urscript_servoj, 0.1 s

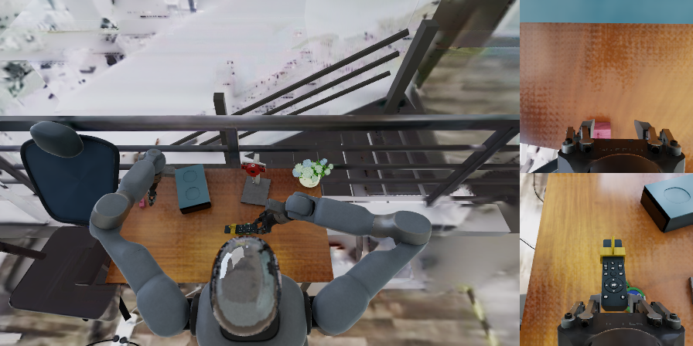R joints 28 38 -71 119 62 -39 -23, 365 5 138, 5 57 -82, 100 -9 0, 37. L joints -36 -47 96 -54 -10 26 75, 550 514 60, -12 35 -93, -97 -26 3, 58. Camera -94 -32 1268, 55 1 -84, -1 -100 -1
servoj([0.4818, 0.6565, -1.2446, 2.0715, 1.0818, -0.6891, -0.3934]) # right
rq_move(164) # right
servoj([-0.6324, -0.8276, 1.6779, -0.9409, -0.1786, 0.4577, 1.3121]) # left
rq_move(113) # left

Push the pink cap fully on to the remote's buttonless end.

rq_move(255) # right
servoj([-0.6054, -0.8616, 1.6959, -0.8708, -0.1590, 0.4615, 1.3044]) # left
rq_move(111) # left
